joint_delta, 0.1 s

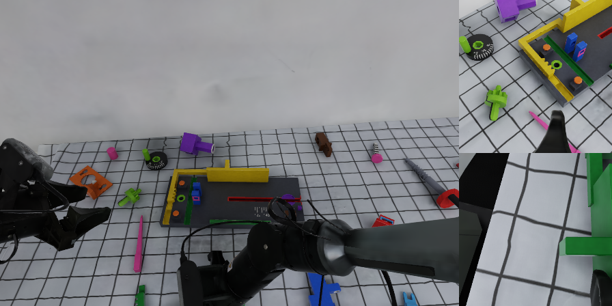R joints 59 113 -64 47 30 -85, 162 101 38, -13 51 -85, 97 23 -1, 8. L joints 33 66 -39 -59 62 98, 275 271 207, 59 -50 -64, -64 -77 1, 59. Camera 24 39 577, 69 2 -72, -1 -100 -4

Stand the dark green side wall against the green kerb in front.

R501485490467518538492 L500500500500500500501
